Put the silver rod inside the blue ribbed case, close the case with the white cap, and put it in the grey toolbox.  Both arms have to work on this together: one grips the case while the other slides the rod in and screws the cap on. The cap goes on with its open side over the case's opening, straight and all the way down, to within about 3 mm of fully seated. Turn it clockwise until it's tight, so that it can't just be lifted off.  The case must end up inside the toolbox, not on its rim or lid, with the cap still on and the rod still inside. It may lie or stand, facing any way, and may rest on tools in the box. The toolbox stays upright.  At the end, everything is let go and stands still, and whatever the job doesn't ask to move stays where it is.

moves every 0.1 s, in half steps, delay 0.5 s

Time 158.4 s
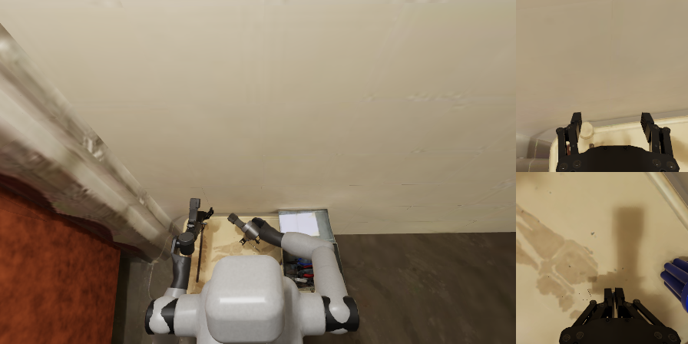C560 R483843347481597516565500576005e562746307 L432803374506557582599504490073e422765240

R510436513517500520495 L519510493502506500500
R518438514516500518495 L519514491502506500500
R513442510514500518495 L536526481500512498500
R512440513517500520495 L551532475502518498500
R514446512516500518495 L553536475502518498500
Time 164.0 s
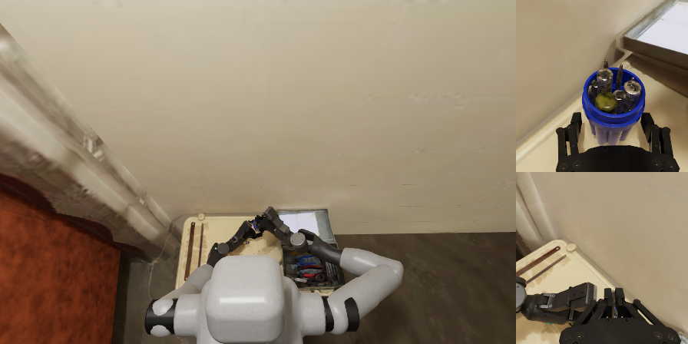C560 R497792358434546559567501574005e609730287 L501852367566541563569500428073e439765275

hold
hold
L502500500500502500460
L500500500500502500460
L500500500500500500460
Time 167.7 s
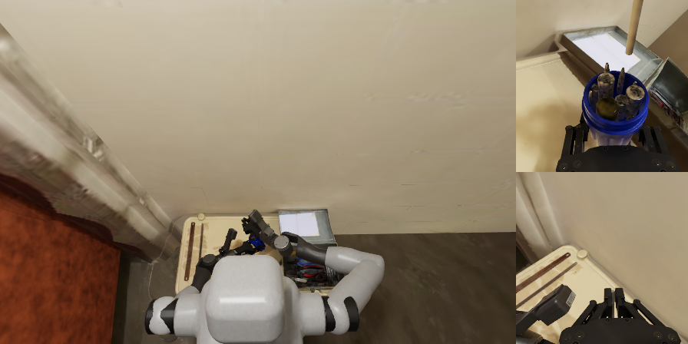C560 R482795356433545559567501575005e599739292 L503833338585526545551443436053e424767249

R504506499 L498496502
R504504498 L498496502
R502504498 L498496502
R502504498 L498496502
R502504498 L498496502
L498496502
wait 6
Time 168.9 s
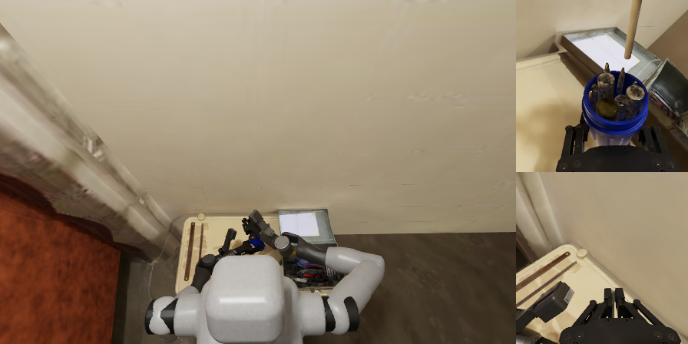C560 R482795356434546559567501575005e599739292 L503833339585525545551443436053e424767249

R502504500
R502506498
R507518495
R511526491
R516536486
R520540481
R522542481
R522540481
R513526488
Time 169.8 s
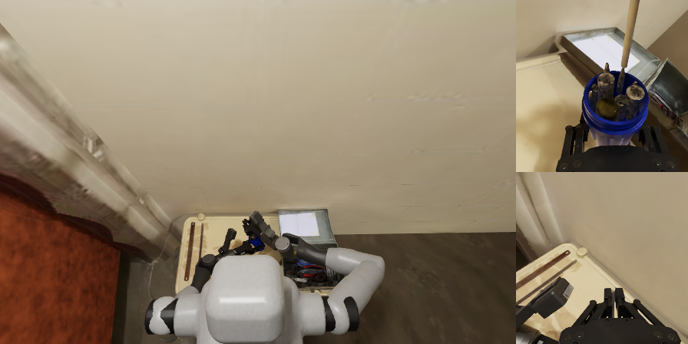C560 R483798355433545559567500574005e599739291 L503833339585525545551443436053e424767249

R511522491
R511520491
R513522490
R509518493
R507514495
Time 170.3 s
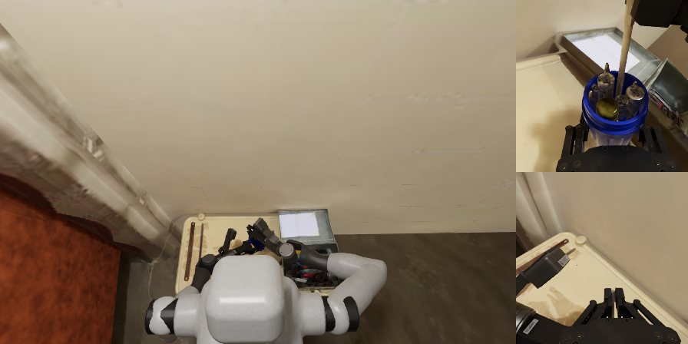C560 R488807351434546559567501574005e600740288 L503833339585525545551443436053e424767249

R505514493
R505512493
R505510495
R503508496
R504508498
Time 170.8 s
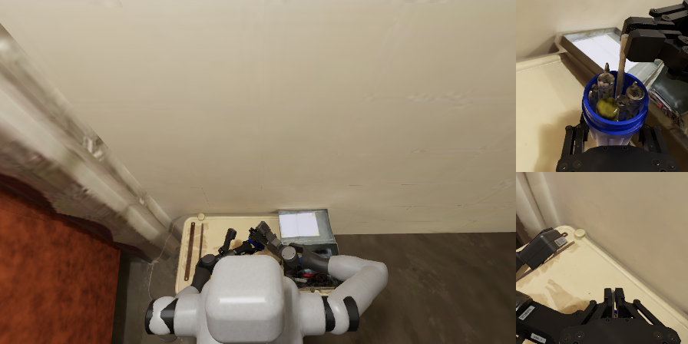C560 R490811349434546559567501575005e601741287 L503833339585525545551443436053e424767249

R502504498
hold
hold
hold
R500500500500500500517
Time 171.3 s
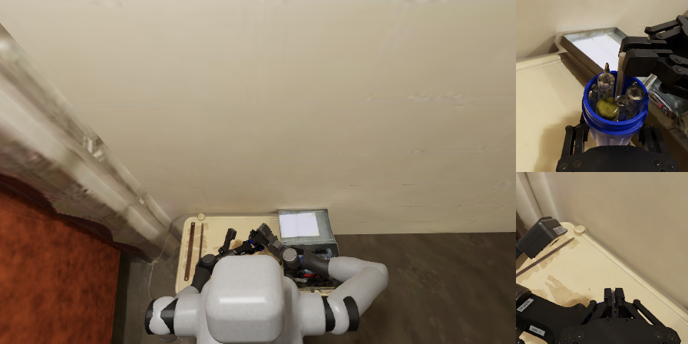C560 R491814348434546559567501574005e601741286 L503833339585526545551443436053e424767249

R500500500500500500517
R500500500500500500514
hold
hold
hold
hold
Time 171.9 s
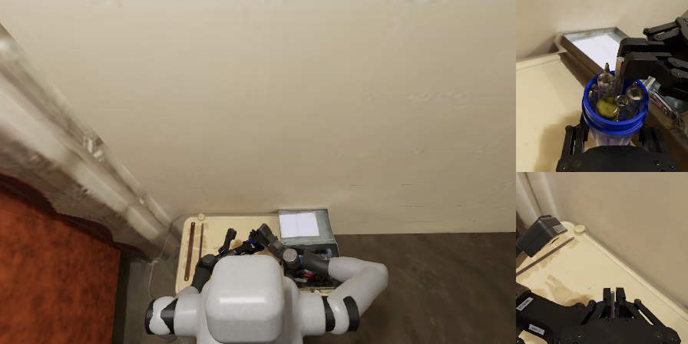C560 R492814348434546559567501574019e601741286 L503833338585526545551443436053e424767249

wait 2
R500490500
R502478500
R516462486505494507500
R531454476510490515500
R548472464512488519500 L500504502502500504490
R550484453513484521500 L501508504505502507490
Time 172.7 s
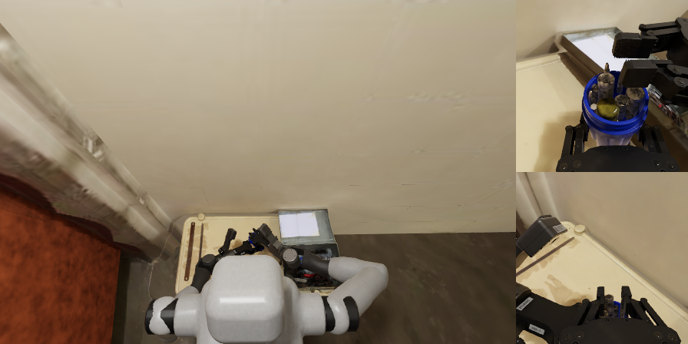C560 R492814347434546559567501575021e602740285 L503833339585526545551443436053e424767249

R538502469507490511500 L500506502505502505490
R539502473507492511500 L500512512512500513490
R545488462513486521500 L498526516517500520490
R543502472507490511500 L502518512512502513490
R541502473507490511500 L504518514514502516490
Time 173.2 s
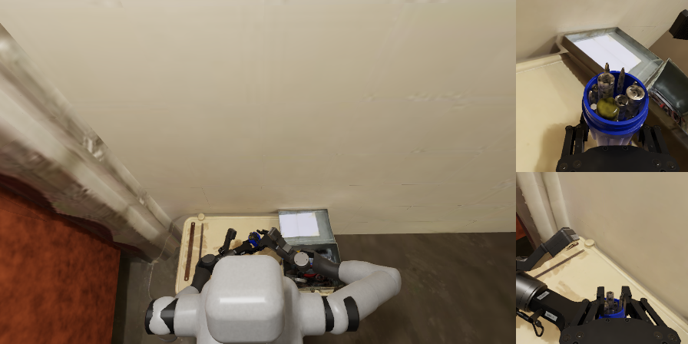C560 R499804340422530555558502581021e608735280 L503833339585527545552445435053e424767249

R543488462512486519500 L505524520521502523490
R541504473507492509500 L506516513514502514490
R535502475507492511500 L504518514514502516490
R536490469510488517500 L500524518519502522490
R529502476505494509500 L506516513512502515490
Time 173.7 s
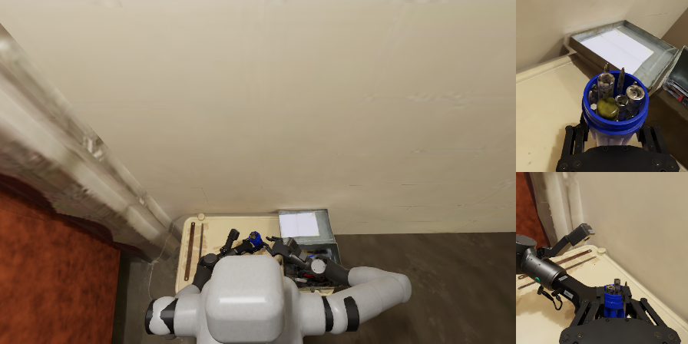C560 R510801331413511548548502588021e612733276 L502838343581533549559464427053e424767251

R519502488503496506500 L504520516514500516490
R513498488503496506500 L503526520521502521490
R509500493e500510482 L506520511514502514490
Re499510478 L505516507507500507490
L503520506505500505490
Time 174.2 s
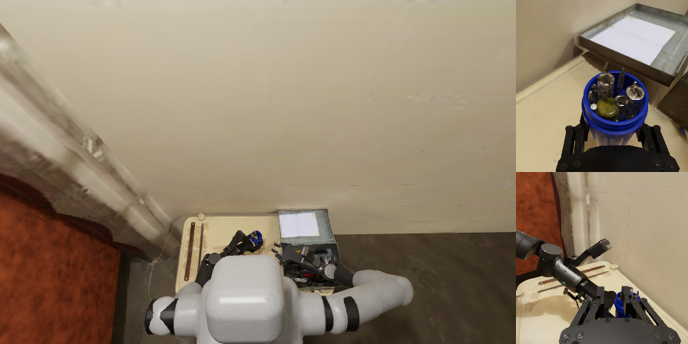C560 R519800324409499541541501591021e612734273 L502843346576538553562485423053e426767254

R499498504 L502520504503500506490
L502516504
L504514501
Re498508484 L502514502
Re498510482 L502512502
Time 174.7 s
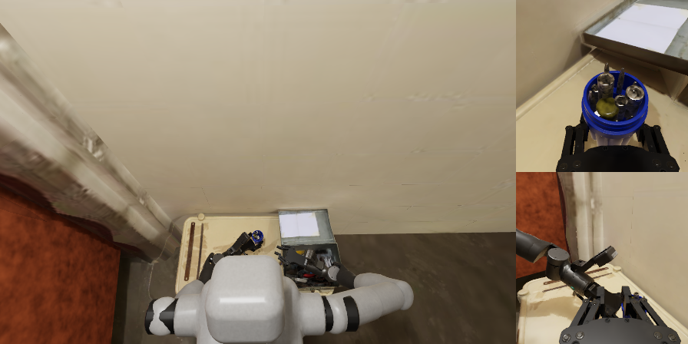C560 R520800323408497540540501592021e612735271 L502848349572540556562498422053e428768257

L502510502
L504508501
L504504501
hold
hold
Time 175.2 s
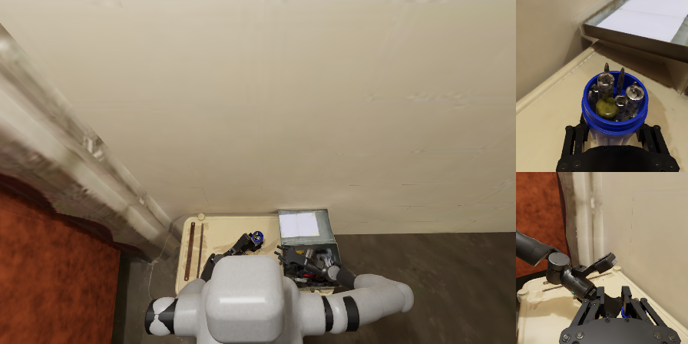C560 R520801323408497540540500592021e612735270 L502851349572541557562499422053e430768260

hold
hold
hold
hold
hold
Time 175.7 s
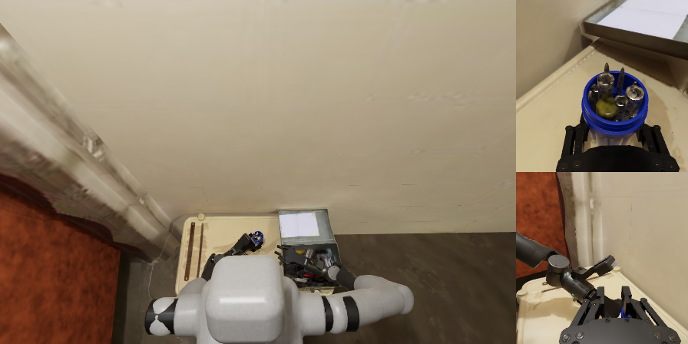C560 R520800323409497540540500592021e612736269 L502852349572541557562499422053e431768261

R500500500502500500540 L500502500502500502521
R500500500502500500540 L500502500502500502521
R502500502500500500538 L500500498500500500517
R502500502500500500519
R502500502500500500508
R504500501 L498504496
R504502501 L498504496
R502502502 L498502498
R502500504 L498502498
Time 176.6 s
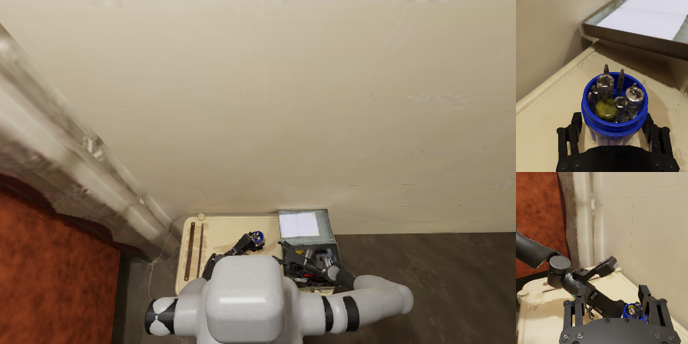C560 R520800323408497540540500592070e612736269 L503852350571540557562501422072e431768261

L491500493
L484496488
L466488474
L453480466
Re498506486 L451478450496502502500
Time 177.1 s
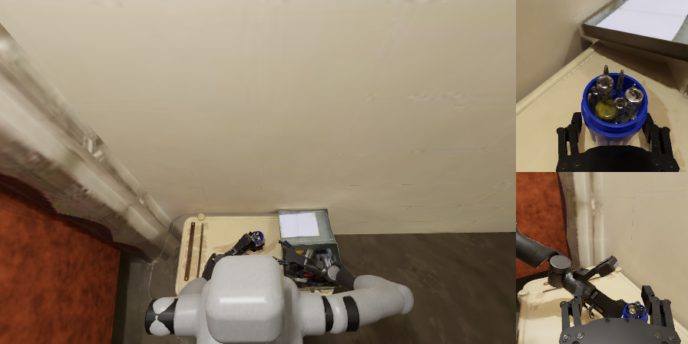C560 R520800323408497540540500592071e612736269 L503852350571540557562501422072e430768260

Re498508482 L458476441495506507500
L472484457497504504500
L492492453495508509500
L504496435490512515500
L507494432492514515500
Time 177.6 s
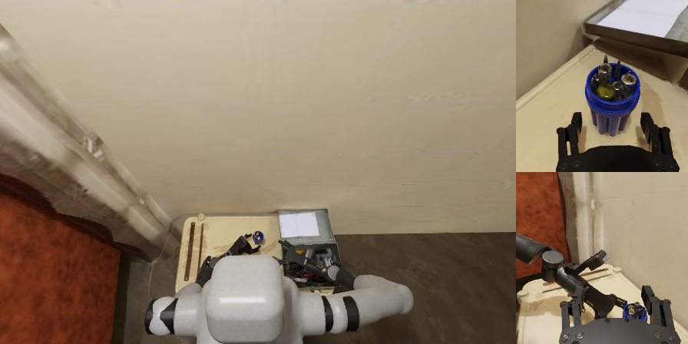C560 R520800323408497539539500592071e612736269 L495848343572541556562500421072e423766253

L509492432492514515500
Re498508484 L509494430490514517500
Re498508482 L510494434490514515500
L507494445492512513500
L506496455493510511500
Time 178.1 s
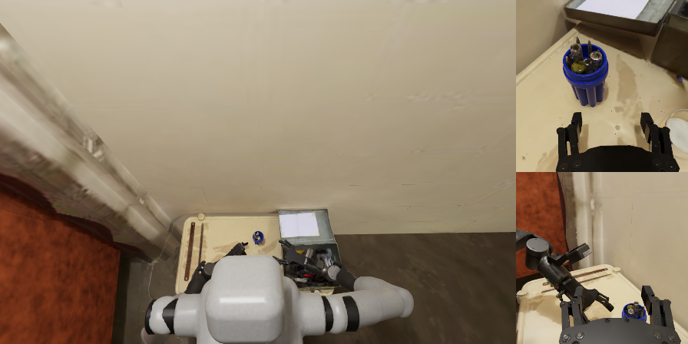C560 R520800323408497540540500592071e611737266 L493845328571553546554501416072e413762242

L505498461495508507500
L504498469495506507500
L501500474497506506500
Re496508484 L503498479499504504500
Re496508482 L498502486
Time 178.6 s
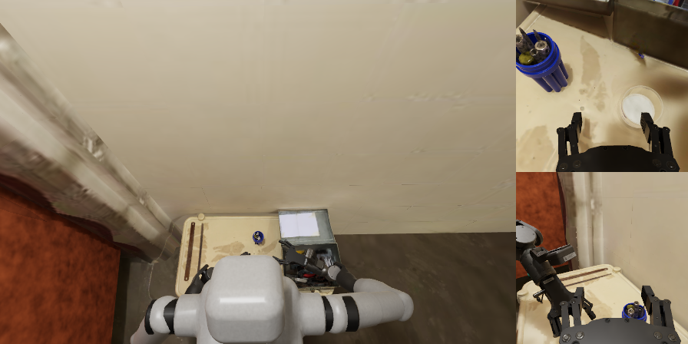C560 R520800323408497540540500592071e611738264 L495844314568565535545501411072e408759237

L500500486498502502500
L498500484497504504500
L500500482497504504500
L500500484499504504500
L500500488
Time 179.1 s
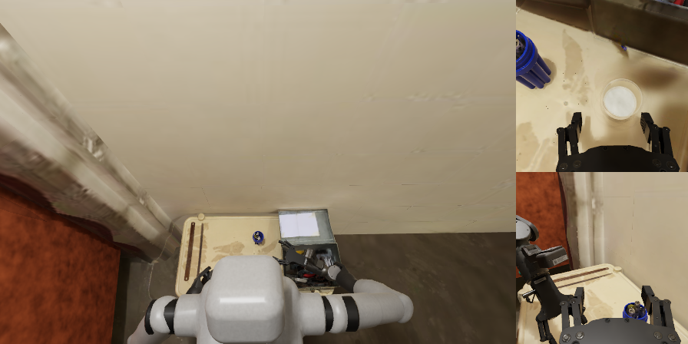C560 R520800323408497540540500592071e611738263 L496844310566568531542501409072e406758236

Re497506490 L499502494
Re497506490 L498502496
L498502496
L498502496
L498502496
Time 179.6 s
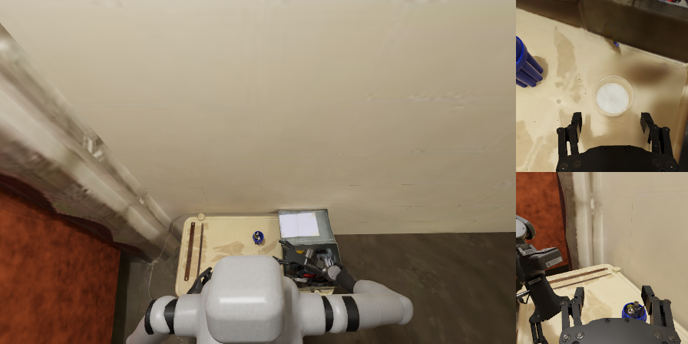C560 R520800323408497540540500592071e611739262 L496843307565570528540500408072e406758236

L498502496
hold
hold
hold
L504506501
L510512503
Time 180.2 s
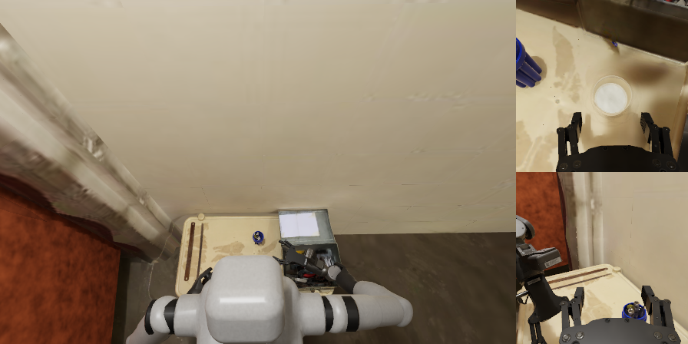C560 R520800323408497540540500592071e611739261 L496843306565571528540500408072e406758236

L525526507
L534534512
L525522509
L519518510
L520522512
L522520511
L513510508
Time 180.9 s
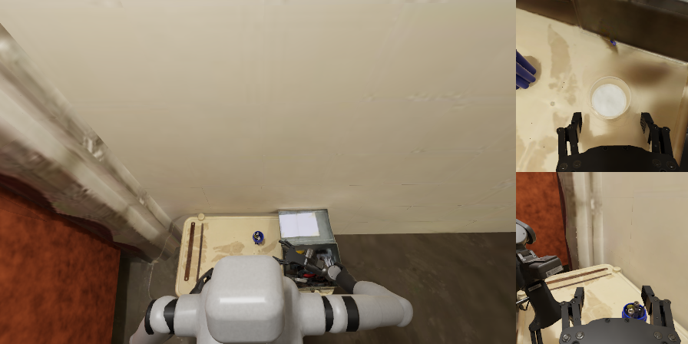C560 R520800323408497540540500592071e611739261 L501849307565571528539500408072e409760237

L511508507
L511510507
L511510509
L511510509
L509508507
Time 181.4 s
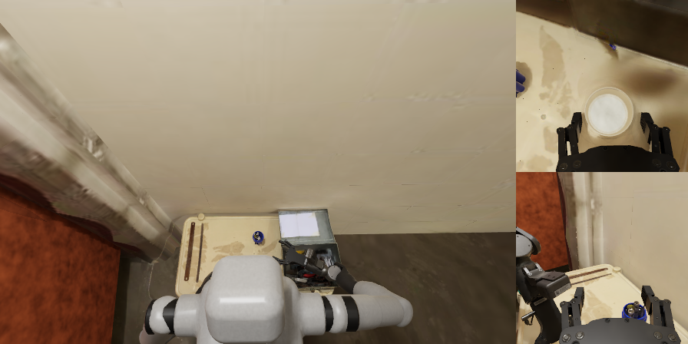C560 R520800323408497540540500592071e611739261 L504852308565571528539500408072e414763240

L509508507
L509508507
L507504507
L504500503
L502500504
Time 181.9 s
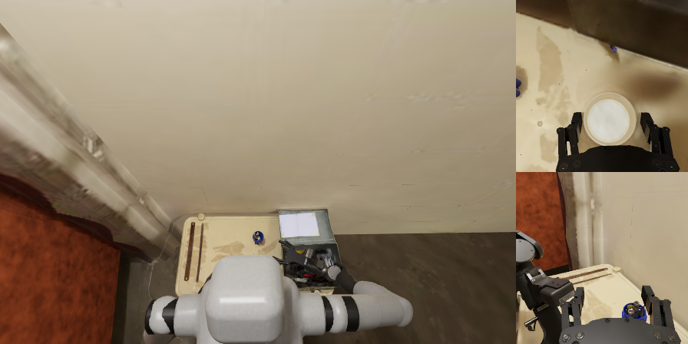C560 R520800323408497540540500592071e611739261 L507855309565571528539500408072e417764242

L502500504
hold
L502500504
L502500504
hold
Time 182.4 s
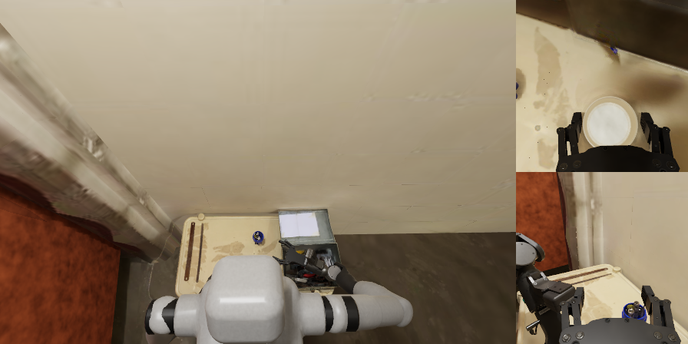C560 R520800323408497540540500592071e611739261 L507856310565571528539500408072e418764242

hold
L502498502500500500460
L500500502500500500460
L500500500500500500460
L500500500500500500460
L500500500500500500460
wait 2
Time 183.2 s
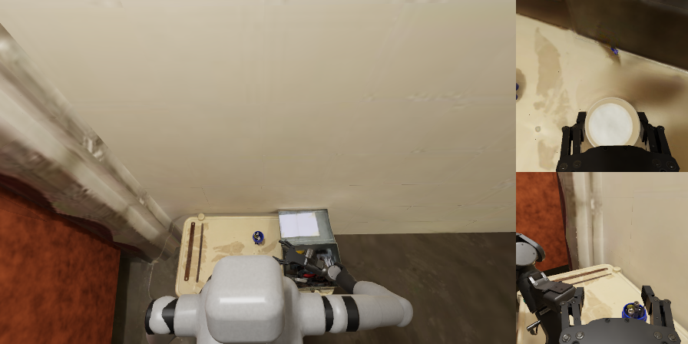C560 R520800323408497540540500592071e611739261 L508856310565571528539500408061e418765242

L502484500496498497490
R498500500 L502470500493496493490
R496500501 L498448502490494487490
R494500501 L494434501484492486490
R496500502 L494442503488492487490
R495500505e493510489 L493446511486490484490
R491500505e492512487 L487444512477488479490
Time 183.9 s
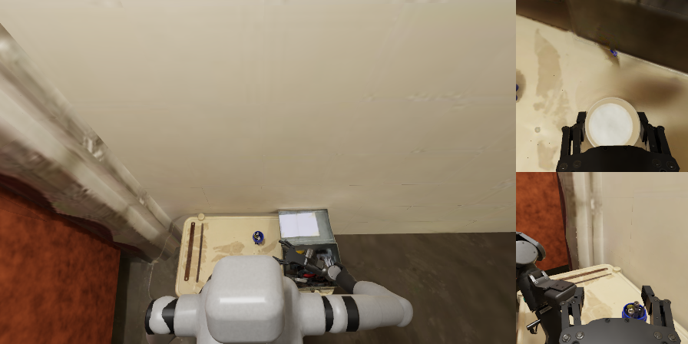C560 R520800323408497540540500592071e610739261 L508853310566570527540497409061e417764242

R489498506 L481446525477486477490
R487498506 L479454525477486477490
R483498508 L477462527477486477490
R481498511 L475464527477486477490
R479496513 L474470530477486479490
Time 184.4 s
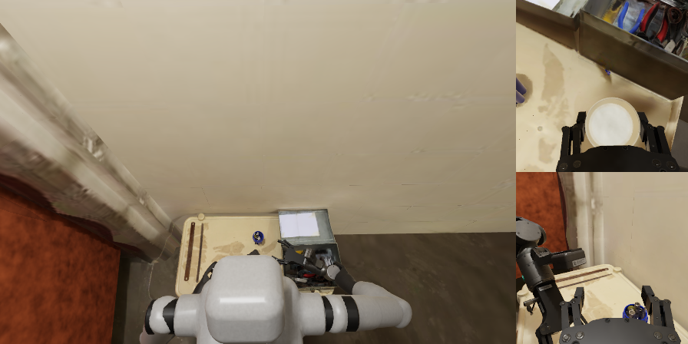C560 R518800324408497540540500592071e609741260 L507837312576562522546473416061e413762239

R477496513 L476468531477486479490
R476496513 L478466531477486477490
R476496513e485516496 L478466531477486477490
R476496513e485516496 L478468531477486477490
R475496511 L478466531477486477490
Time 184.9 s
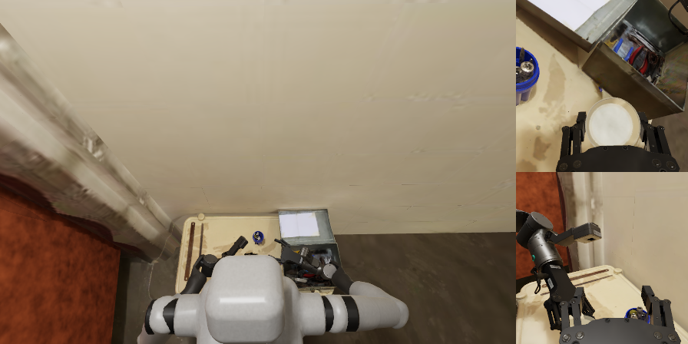C560 R514801325408497540540500592071e608743260 L503827317585550519547448429061e413762239

R475498511 L478466531477486477490
R476496513 L478466531477486475490
R479496513 L480466529477486475490
R481498511 L480466529477486477490
R483498508 L480464531477486477490
